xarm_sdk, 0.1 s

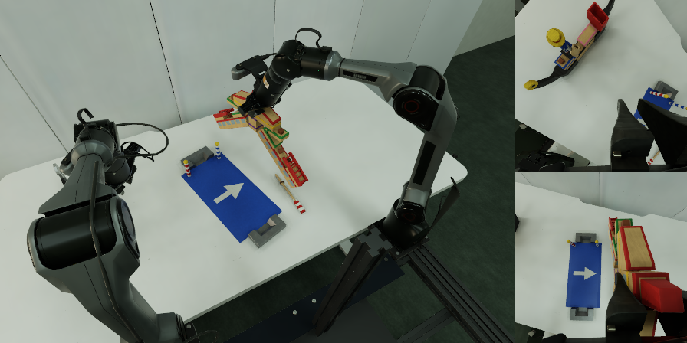R 403 -108 257, 45 10 -89, 24 -97 1, 31. L 372 280 199, 29 5 -96, 64 -76 15, 25. Camera -179 207 804, 55 -30 -78, -48 -88 0
right.set_servo_cartesian([403.4, -108.2, 257.1, 179.1, -27.5, 14.3])
right.set_gripper_position(265)
left.set_servo_cartesian([371.9, 279.7, 198.8, 171.1, -14.5, 42.2])
left.set_gripper_position(216)

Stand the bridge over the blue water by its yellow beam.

right.set_servo_cartesian([398.8, -61.7, 280.8, 180.5, -30.9, 14.6])
right.set_gripper_position(0)
left.set_servo_cartesian([371.9, 279.9, 198.6, 171.2, -14.5, 42.1])
left.set_gripper_position(218)
